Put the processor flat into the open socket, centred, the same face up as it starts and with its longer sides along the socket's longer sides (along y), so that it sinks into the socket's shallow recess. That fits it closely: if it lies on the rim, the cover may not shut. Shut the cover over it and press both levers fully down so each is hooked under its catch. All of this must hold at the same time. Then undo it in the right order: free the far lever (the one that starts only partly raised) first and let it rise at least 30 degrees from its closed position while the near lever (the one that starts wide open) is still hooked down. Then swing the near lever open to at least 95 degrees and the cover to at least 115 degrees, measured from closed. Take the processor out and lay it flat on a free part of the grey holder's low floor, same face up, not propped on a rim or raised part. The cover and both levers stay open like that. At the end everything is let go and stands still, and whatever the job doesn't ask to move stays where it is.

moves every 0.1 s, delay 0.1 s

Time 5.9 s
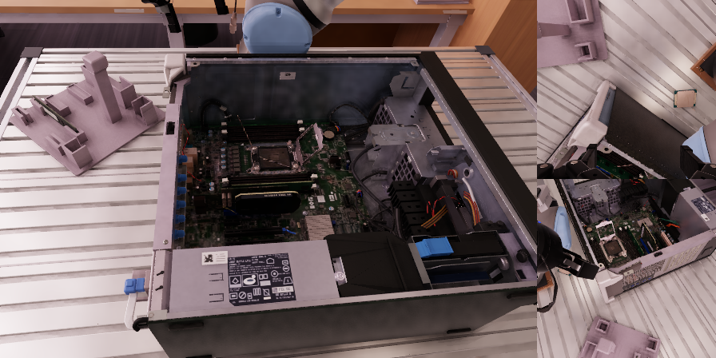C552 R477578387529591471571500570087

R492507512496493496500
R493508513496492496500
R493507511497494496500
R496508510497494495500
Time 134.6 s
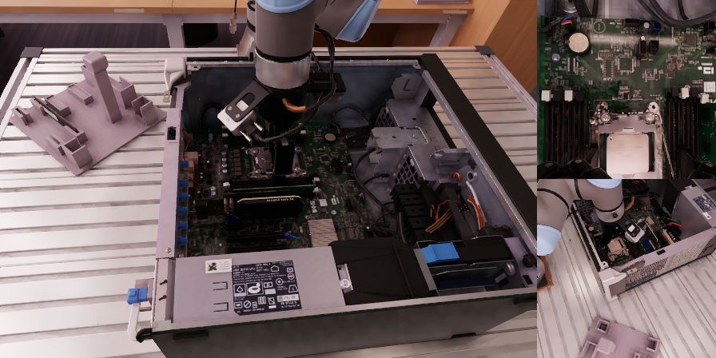C552 R509623355501600491510491401083

R501495498
R501493498
R501492498
R501491498
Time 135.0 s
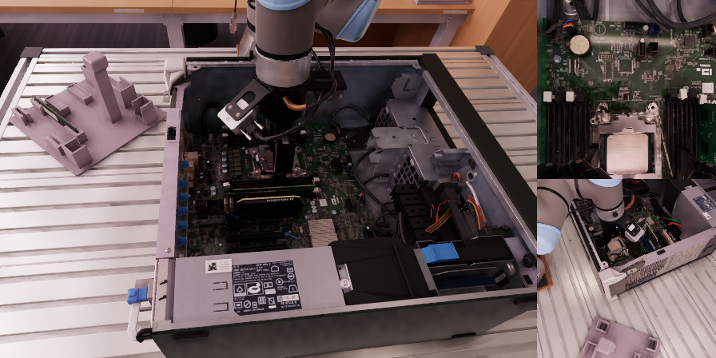C552 R509622355501600492510492401083

R501491498
R501493498
R500496498
R500498498
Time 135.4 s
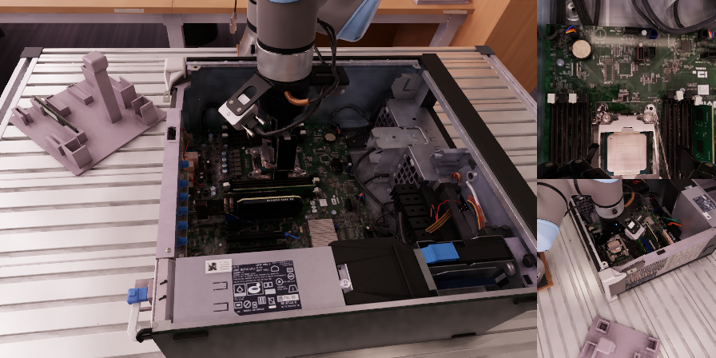C552 R510620355501600492510492401083

R500498498
R500498498
R500498498
R500498498
R500498498
R500498498
R500498498
R500498498
R500498498
R500498498
R502494498
R504489498
R506486499
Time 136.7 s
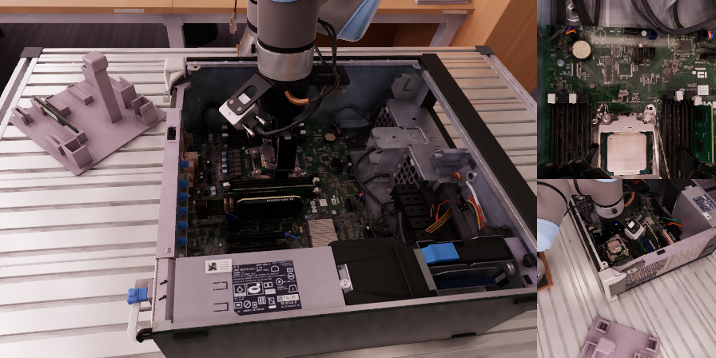C552 R511618356501600492510492401083

R506487499
R507488499
R509489499
R510490499
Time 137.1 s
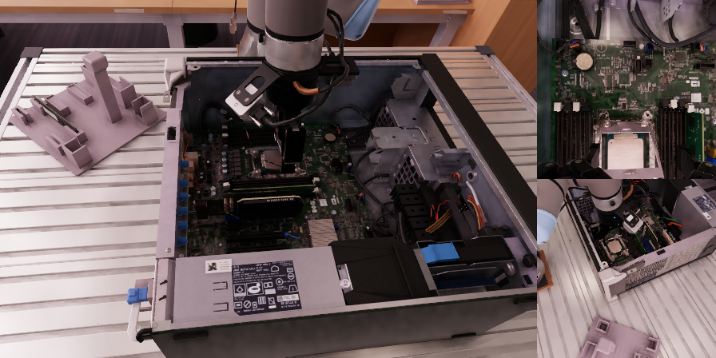C552 R514615356501600492510492401083

R509491499
R506493499
R506494499
R506496499
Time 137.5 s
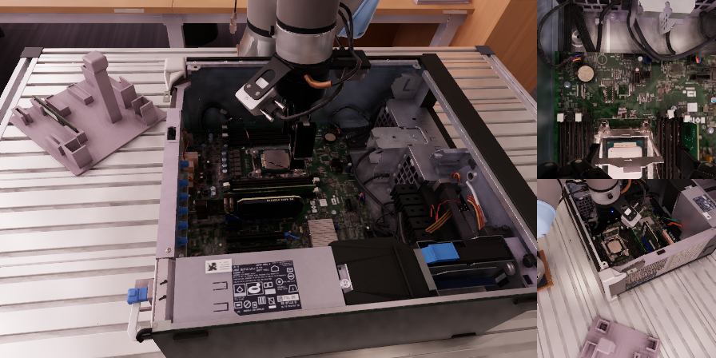C552 R516613356501600492510492401083

R507495499
R504496499
R505496499
R505497499
